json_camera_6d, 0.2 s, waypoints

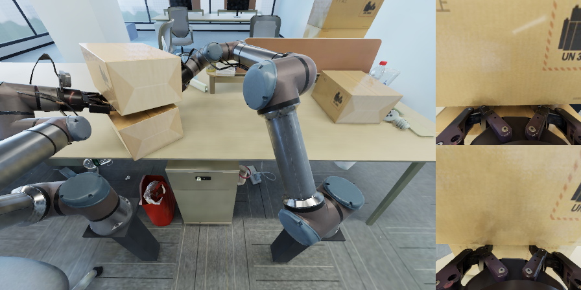R -263 -235 760, -69 70 -15, -65 -53 54, 87. L -399 -165 651, 68 -11 73, 67 51 -54, 88. Camera 514, 0 -72 -69
{"right": {"position": [-0.263, -0.235, 0.760], "rotation": [-0.303, -0.476, -0.826, -0.655, -0.526, 0.543], "gripper": 0.087}, "left": {"position": [-0.399, -0.165, 0.651], "rotation": [0.316, -0.852, -0.416, 0.666, 0.512, -0.543], "gripper": 0.088}}

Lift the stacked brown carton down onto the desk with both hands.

{"right": {"position": [-0.257, -0.248, 0.753], "rotation": [-0.304, -0.476, -0.825, -0.654, -0.526, 0.544], "gripper": 0.088}, "left": {"position": [-0.396, -0.172, 0.651], "rotation": [0.317, -0.851, -0.418, 0.667, 0.513, -0.540], "gripper": 0.088}}
